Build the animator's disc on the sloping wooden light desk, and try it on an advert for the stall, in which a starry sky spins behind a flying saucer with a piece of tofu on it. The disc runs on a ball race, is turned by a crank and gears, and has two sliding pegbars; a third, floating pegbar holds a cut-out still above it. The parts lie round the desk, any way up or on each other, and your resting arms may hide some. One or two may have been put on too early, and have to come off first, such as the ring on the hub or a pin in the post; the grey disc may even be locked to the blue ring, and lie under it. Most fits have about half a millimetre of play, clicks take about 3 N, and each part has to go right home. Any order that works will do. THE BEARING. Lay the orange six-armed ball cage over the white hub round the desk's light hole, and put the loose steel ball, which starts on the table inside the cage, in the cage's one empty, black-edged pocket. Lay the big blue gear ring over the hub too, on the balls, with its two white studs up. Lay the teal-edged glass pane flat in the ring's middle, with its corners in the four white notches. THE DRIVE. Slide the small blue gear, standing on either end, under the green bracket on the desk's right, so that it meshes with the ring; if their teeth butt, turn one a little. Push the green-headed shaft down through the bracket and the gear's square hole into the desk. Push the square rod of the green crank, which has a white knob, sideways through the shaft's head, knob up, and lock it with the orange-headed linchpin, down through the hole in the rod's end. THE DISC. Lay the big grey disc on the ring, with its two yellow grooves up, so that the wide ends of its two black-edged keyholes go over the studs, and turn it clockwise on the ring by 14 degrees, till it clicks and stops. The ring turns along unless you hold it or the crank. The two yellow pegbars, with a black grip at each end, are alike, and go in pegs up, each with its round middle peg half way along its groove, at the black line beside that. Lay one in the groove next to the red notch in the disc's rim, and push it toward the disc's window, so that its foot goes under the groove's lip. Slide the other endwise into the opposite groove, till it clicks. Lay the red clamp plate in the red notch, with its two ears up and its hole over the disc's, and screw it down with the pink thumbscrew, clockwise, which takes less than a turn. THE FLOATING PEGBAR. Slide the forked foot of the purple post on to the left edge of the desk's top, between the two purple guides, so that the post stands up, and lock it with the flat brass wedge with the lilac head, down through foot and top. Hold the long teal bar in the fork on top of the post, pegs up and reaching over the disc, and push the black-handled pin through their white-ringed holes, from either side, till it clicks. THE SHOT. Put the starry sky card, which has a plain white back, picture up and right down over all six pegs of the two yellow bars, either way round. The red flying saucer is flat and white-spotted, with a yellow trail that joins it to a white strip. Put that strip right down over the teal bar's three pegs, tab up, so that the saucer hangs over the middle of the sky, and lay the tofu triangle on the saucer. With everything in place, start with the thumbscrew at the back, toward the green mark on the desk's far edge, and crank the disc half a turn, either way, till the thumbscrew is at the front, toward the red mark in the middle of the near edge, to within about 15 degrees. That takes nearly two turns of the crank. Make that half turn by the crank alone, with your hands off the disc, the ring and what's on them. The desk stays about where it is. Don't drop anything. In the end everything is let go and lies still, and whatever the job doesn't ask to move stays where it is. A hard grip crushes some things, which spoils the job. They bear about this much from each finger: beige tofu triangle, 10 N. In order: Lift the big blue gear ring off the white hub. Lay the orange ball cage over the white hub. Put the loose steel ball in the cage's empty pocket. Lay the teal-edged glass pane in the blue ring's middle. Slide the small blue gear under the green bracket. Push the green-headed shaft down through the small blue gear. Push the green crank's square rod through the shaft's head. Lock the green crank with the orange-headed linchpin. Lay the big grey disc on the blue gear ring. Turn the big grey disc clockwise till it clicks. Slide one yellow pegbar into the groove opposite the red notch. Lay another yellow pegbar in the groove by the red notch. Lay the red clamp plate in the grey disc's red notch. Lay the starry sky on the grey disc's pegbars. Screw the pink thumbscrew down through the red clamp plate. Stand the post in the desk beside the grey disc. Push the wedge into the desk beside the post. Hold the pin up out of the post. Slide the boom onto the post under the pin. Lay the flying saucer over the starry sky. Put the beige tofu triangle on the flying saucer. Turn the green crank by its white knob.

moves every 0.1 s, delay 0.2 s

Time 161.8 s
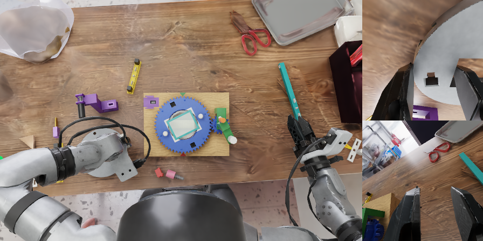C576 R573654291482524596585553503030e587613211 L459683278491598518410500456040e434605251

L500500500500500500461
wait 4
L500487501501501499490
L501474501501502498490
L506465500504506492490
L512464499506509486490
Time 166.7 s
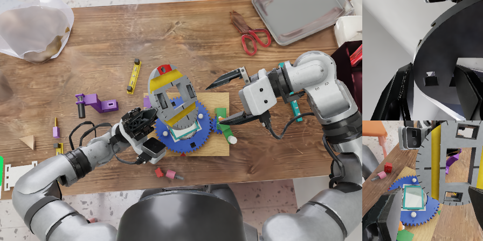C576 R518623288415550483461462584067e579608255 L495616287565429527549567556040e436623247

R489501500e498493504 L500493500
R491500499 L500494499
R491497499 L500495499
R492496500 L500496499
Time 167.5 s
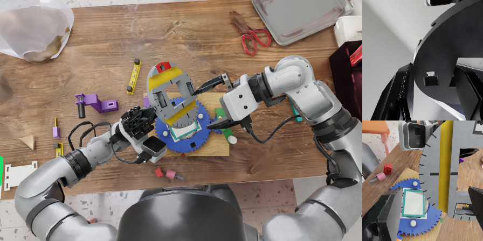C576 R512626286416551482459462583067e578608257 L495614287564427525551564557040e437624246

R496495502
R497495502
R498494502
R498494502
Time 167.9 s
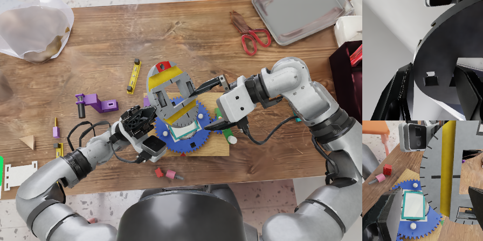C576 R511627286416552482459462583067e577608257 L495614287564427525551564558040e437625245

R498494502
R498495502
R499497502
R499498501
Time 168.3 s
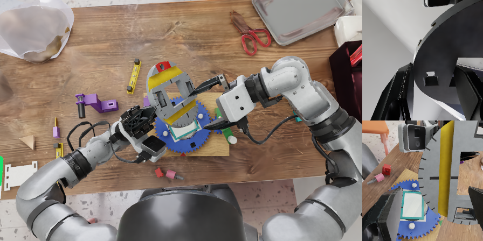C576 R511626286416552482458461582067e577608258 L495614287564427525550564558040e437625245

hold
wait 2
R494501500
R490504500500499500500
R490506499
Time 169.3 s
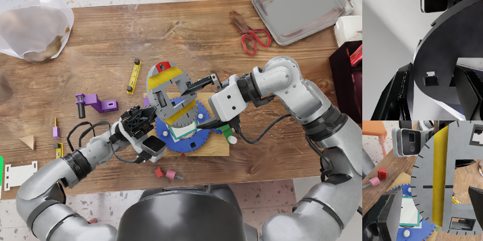C576 R507627287415550482459460582067e575609259 L495614287564427525551564558040e437625245

R494507498
R494507498
R495506498
R497505499
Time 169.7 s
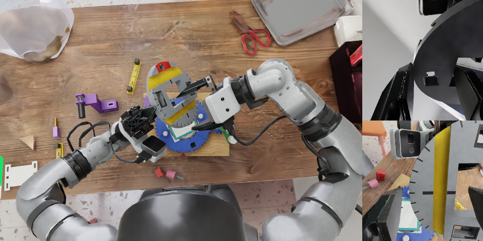C576 R504628286415550482459460582067e575610260 L495614287564427525551564558040e437625245

R499504499
R500503499
R500502499
R500503499501499499460
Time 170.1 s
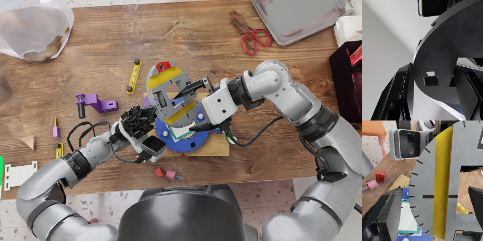C576 R504628286415550482459460582067e574610260 L495614287564427525551564558040e437625245

R501503500501499499460
R501502500501499500460
R500501500501500500460
R500501500500500500460
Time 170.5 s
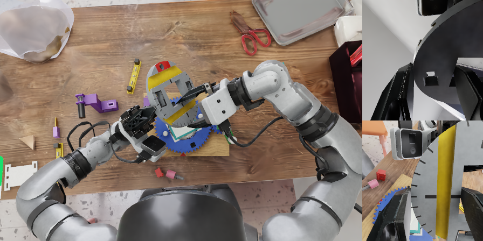C576 R504629286416551481458460582048e574610260 L494614287564427525550564558040e437625245

R500501500500500500460
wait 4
L501500499500501500514
L501499499500500500513
L500499500500500500510
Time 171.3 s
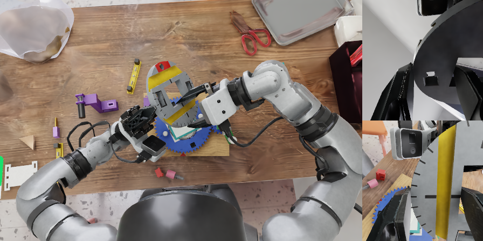C576 R504629286416551482458460581048e574610260 L495614287564427525550564558041e437625245

R500497500
R500497500 L499501502
R499497500 L499501502
R499497500 L495505500
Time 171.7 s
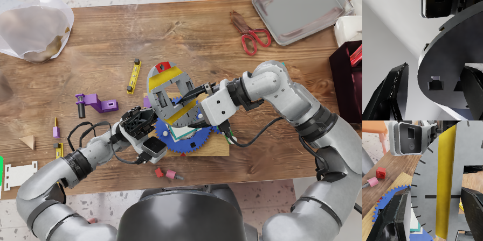C576 R504630286416552482458460581048e574610260 L495614287564427524551564557051e437625245

R500498500 L492509499
L491511497
L493510497
L496507497
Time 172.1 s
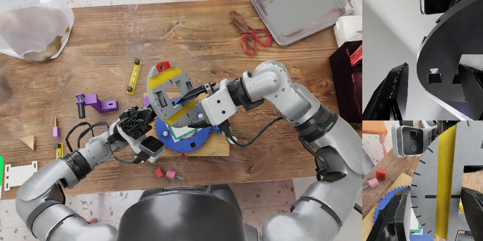C576 R504629286416551481458461582048e574610260 L493616287564427525550564558051e436625244

L497506497e500507493
L497506497e500508492
L497504498
L497503498
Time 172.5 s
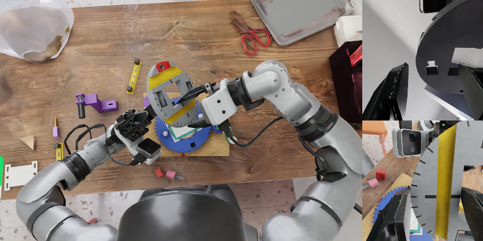C576 R504629286416551481458460582048e574610260 L491618286564427526550565557051e436626243

L497505497
L496505497
L498504498
L499503498
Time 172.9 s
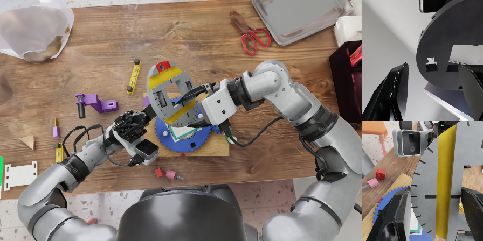C576 R504629286416551481458460582048e574610260 L490619286564427525550564558051e436627242

L500502498
L501502498
L501502498
L501502498
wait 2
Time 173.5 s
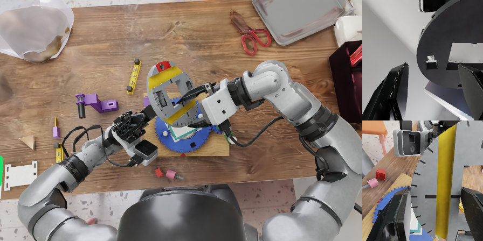C576 R504629286416551481458460582048e574610260 L490619286564427525550564558051e436628242

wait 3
L491507497499499500500
L482515494
L477515495491499497500
L477511497485499493500
R504506493498500494490 L480506500480499490500e493503479
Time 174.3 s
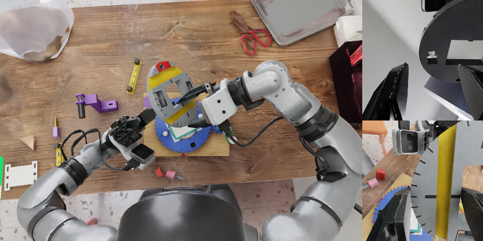C576 R504629286416551481458460582048e574610260 L485624283563428527550565556051e435628239

R508511486495500488490 L483504502479499489500e495504479
R509517483495500482490 L484503504480498489500
R507520484496500479490 L486502504481499489500
R507522488500501477490 L486505504480498489500
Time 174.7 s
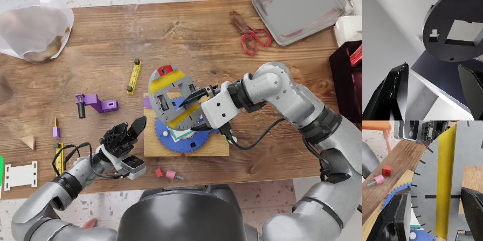C576 R506631283422559480454467582048e575607260 L479627283554430546558571539051e433628233

R508524492504502476490 L486506504479499489500
R508525494507503477490 L487508503478499490500e496498482
R508524496509503477490 L487509503478499490500e496498481
R508525497510502478490 L487505503480499489500
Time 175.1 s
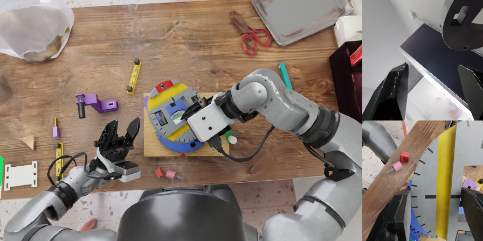C576 R508637278440578483446477581048e574603262 L475630283545438564567571522051e431627228

R507525498512502479490 L488504504481499489500
R508527500513502480490 L488507503479499489500
R508528502515502480490 L488509502478499489500
R508530504514502483490 L489511502478499489500
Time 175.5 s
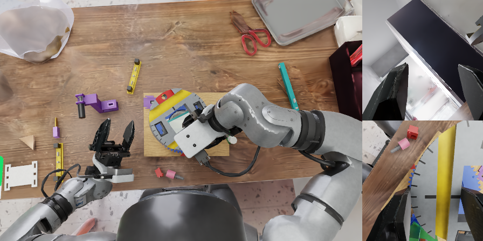C576 R509643276461592494441480578048e569600266 L470632284537449578575566507051e430625223

R507530505514502485490 L489512501478499489500
R507531506512502488490 L489512501477499488500
R506532508511501490490 L488512501477499488500
R506530510507501494490 L489512501477499488500e496485493
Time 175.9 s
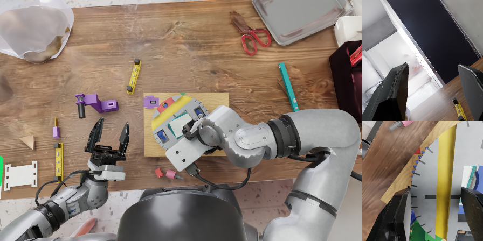C576 R511653276477597508436479574048e562601270 L466636284531466589583556492051e428620221

R504528510504501497490 L489513500477499489500e496485493
R502518508503501499490 L488511501479499489500
R500509506503500500490 L488509502480499489500
R500503504 L488511501479499488500
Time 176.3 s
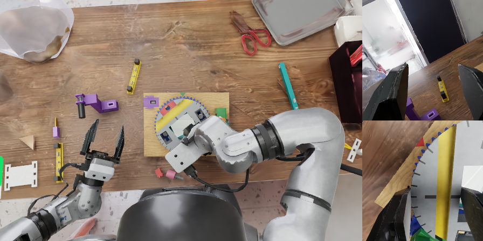C576 R512662278482598512437479574048e559604271 L462640284527487595589541480051e426614220

R501502503 L488514499477499488500
R501502503 L487515499477499488500
R501502503 L486516499477498489500
R501502502 L485516499478498489500
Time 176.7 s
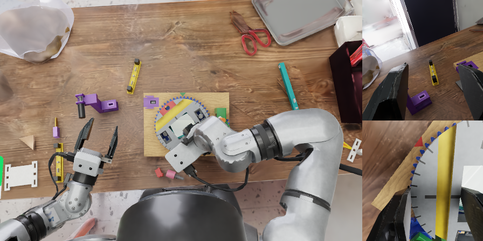C576 R512662278482598513436478574048e559605271 L459643285526508596593523473051e425607221

L485516498478498489500
L485515498481498490500
L485514499483498492500
L490510499489499495500
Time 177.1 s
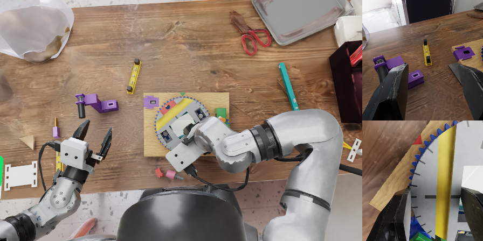C576 R512662279482597514436478574048e559605271 L454648285528528592595503470051e425600222

L490509499491499497500
L491509498493499497500
L490509498493499498500
L490508498495499499500
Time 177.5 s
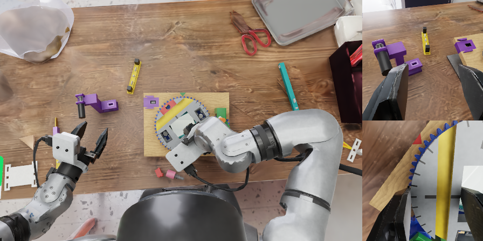C576 R512662279482597514436478574048e559605271 L452651285529535589596493471051e426597223

L491507499496500500500
L491506499497500501500
L491506499497499501500
L491506499497499500500
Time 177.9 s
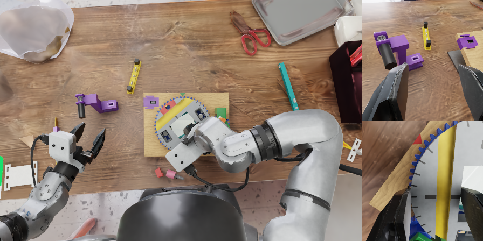C576 R512662279482597514436478574048e559605271 L450652284530538587595490472051e426597223

L492506499
L494504498
L495503498
L496503498
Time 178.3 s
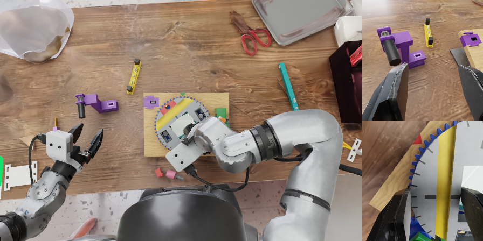C576 R512662279482597514436478574048e559605271 L449653284530539587595489472051e426597223

L496502499
L496502499
L497502499
L498502499
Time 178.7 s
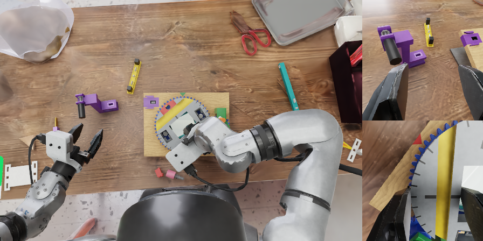C576 R512662279482597514436478574048e559605271 L448654284530540587595489472051e426597223

L498501499
hold
hold
hold
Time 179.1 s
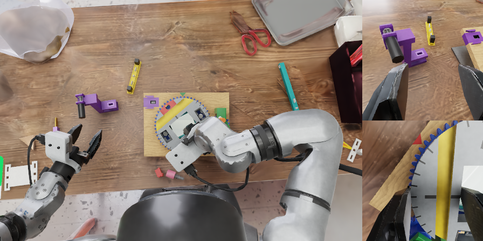C576 R512662279482597514436478574048e559605271 L448654284529541586596489473051e426597223

hold
R499502501
R499504501
R499506502
R499504502
R500501502
hold
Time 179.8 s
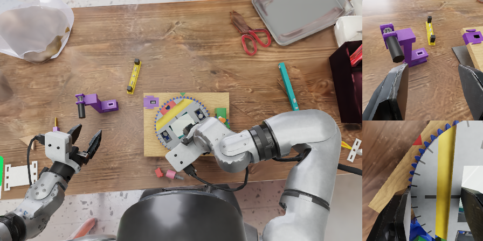C576 R512664279482597514436478574048e559606271 L448654284529541587596489473051e426597223

hold
hold
hold
R501500502
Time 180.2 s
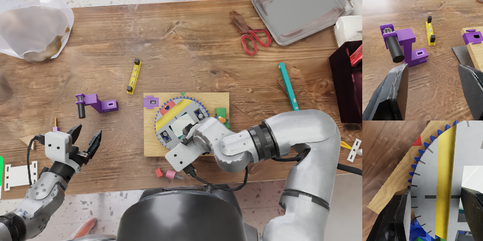C576 R512664279482597514436478574048e559606271 L448654284529541587596489473051e426597223

R501500502
hold
hold
hold
hold
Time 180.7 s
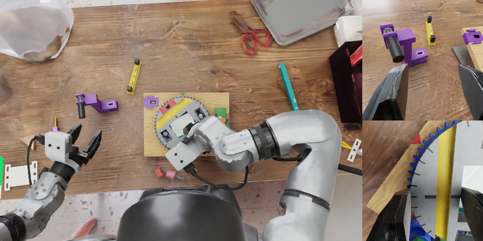C576 R512664279482597514436478574048e559606271 L448654284529541587596489473051e426597223

R500501501
R500503501
R500504501
R499504500
R499505500
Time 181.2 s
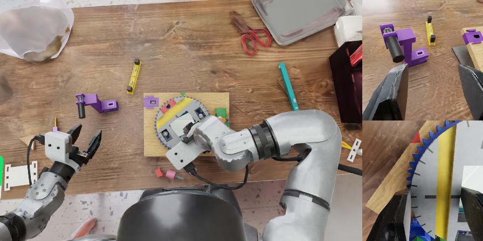C576 R512665280482597514436478574048e559606271 L448654284529541587596489473051e426597223

R500507500
R500507501
R500505501
R499503500
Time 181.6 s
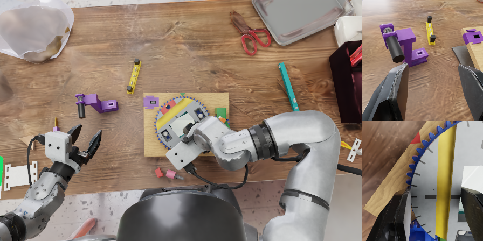C576 R512666280482597514436478574048e559607271 L448654284529541587596489473051e426597223

R500502499
R500502499
R500502499
R500502499
R500502499
R500502499
R499502499
R500500500
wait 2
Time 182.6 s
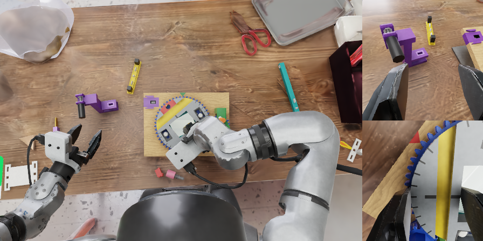C576 R512667280482597514436477573048e559607271 L448654284529541587596489473051e426597223

hold
hold
R500500500500500500514
R500500500500500500513
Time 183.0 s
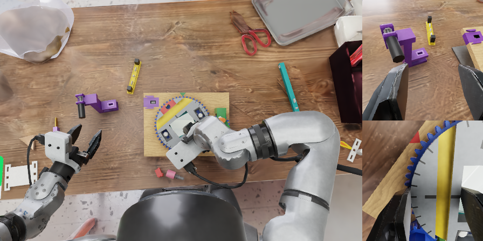C576 R512667280482597514436477573048e559607271 L448654284529541587596489473051e426597223

R500500500500500500511
hold
hold
hold
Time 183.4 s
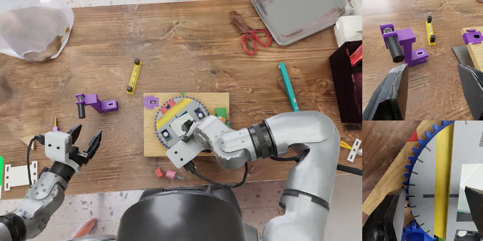C576 R512667281482597515436477574060e559606271 L448654284529541587596489473051e426597223

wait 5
R502488498 L512498502500502502500
R503477496 L524496503500503503500
R508467493499496500500 L538493504500508505500
R512464491498492500500 L543491504501512507500
R512467490497490500500 L541492503500512507500
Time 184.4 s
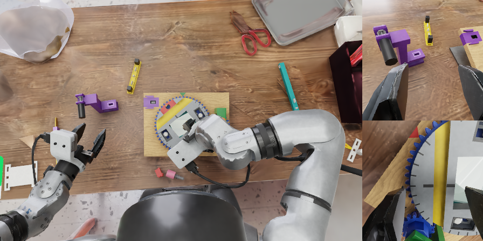C576 R514660281483597516435477573060e562602270 L453653285530542586595492471051e426597223

R512471488496485499500 L541492503501513508516
R515472488495482498500 L543492502501515509516
R512479491496485499500 L534493501501513508509
R513481491496484499472 L534494501500513509500
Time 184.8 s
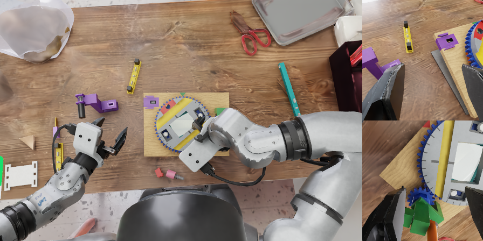C576 R520648279483598511425480563060e569594266 L467650287539545580590500457066e426598224

R516480491497482498472 L537494503501515510500
R513484495498486498484 L529495502501512508500
R511487494497485498500 L527499501500512509500
R514487495497485498500 L532498503500513510500
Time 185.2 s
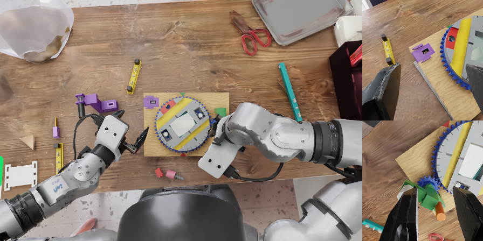C576 R526642276485599505414485548033e575589259 L479648288546549574581509443067e426604228

R512490497498489498500 L526497503500510507500
R508493497499490499500 L519504502499508508500
R508495498499491499500 L519505504500508507500
R507496499499493500500 L518502504501507505500
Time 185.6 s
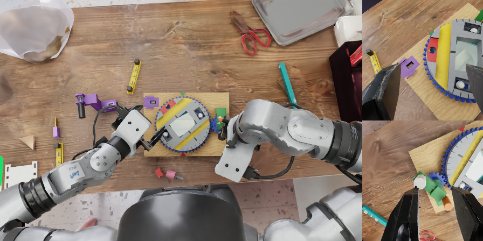C576 R530639274488599502407488534033e578587256 L487649289551554567573516433067e427611234

R505501500499495500500 L510507504500505505500
R505504500499496499500 L510507506501504504500
R505505501499497499500 L511506508502504503500e509516511
R505505501499498499500e500496498 L509504507502503502500e508513508
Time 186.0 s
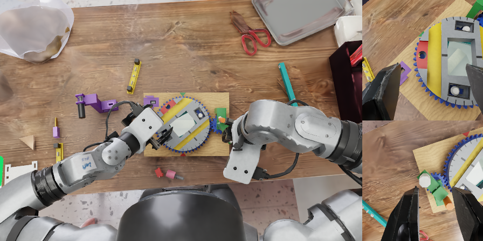C576 R532638274488599500404489526033e579587254 L493651290553557562566518427067e430615239

R503507501e499496499 L505501508503502501500
R502508501 L503499508504501501500
R501509501 L504499507504501500500
R500508501 L505499506503501500500
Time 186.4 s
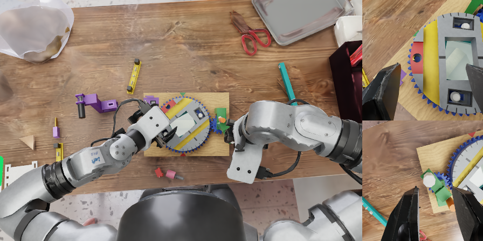C576 R533640274490600500403491524033e579586254 L495654292553559561564519426067e432619241

R500507501 L505499506
R500507501 L505499505
R500507501 L504498505503501499500
R500505501 L504496504503501499500
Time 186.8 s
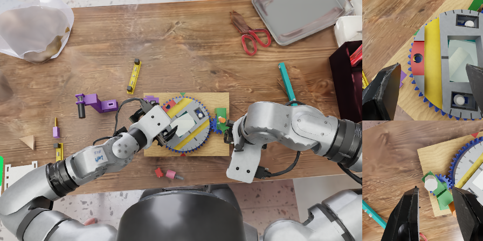C576 R533642274490600500403491523033e579587255 L495656293553559561564519426067e432620242

R500503501 L505494504503501499500
R500502501 L505493503503501499500
L504493503503501499500
L503493503503501499500
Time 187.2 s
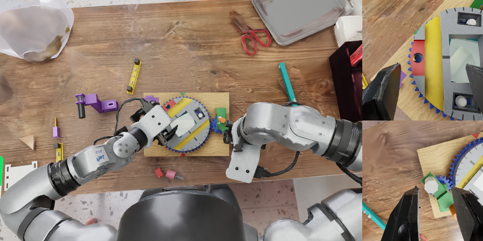C576 R533643274490600500403491523033e578587255 L495657293553559561564519426067e433621242

L503493503503501499500
L503493503
L503495502
L502497501
